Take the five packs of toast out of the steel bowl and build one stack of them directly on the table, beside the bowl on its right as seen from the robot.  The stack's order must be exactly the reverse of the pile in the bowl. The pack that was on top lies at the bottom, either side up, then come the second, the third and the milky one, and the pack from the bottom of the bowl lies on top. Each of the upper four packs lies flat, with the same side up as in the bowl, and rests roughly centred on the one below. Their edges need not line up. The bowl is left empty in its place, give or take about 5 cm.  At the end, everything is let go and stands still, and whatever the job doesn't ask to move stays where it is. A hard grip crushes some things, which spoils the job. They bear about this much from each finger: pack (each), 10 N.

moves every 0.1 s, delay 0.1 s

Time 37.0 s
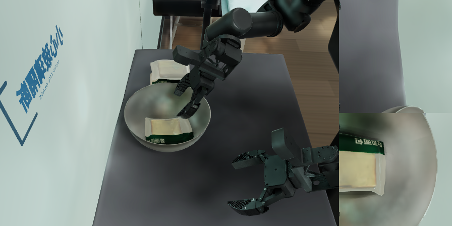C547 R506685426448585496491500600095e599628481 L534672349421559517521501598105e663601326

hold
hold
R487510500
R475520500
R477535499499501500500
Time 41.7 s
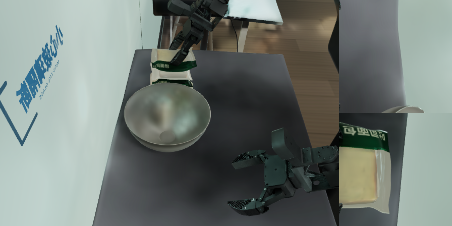C547 R501680487447585499498500600078e608607515 L534672349421559517521501598105e663601326

R501508499
R501506499
R500503499500500500517
R500502499500500500517
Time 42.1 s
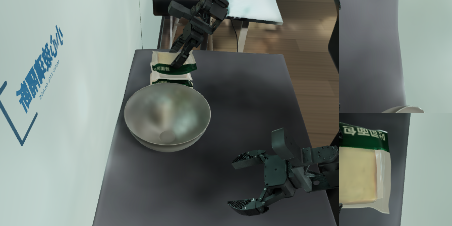C547 R502683487447585499498500600079e608608514 L534672349421559517521501598105e663601326

R500501499500500500514
R500501500500500500506
hold
R500500499
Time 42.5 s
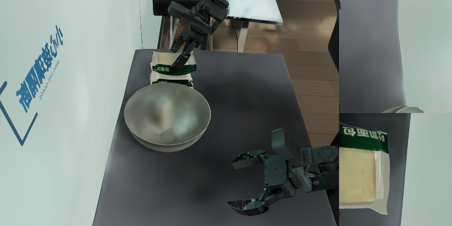C547 R502683487447585499498500600095e608608514 L534672349421559517521501598105e663601326

R501500499
R504485500
R508470500
R513456503
R520451503
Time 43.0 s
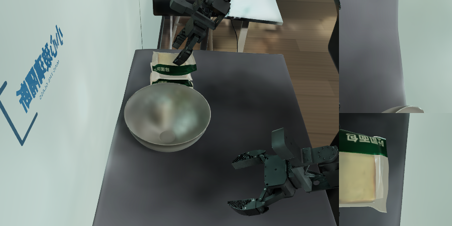C547 R504675486447585498498501600095e610605516 L534672349421559517521501598105e663601326

R518457504
R514466504
R508483502
R502494502
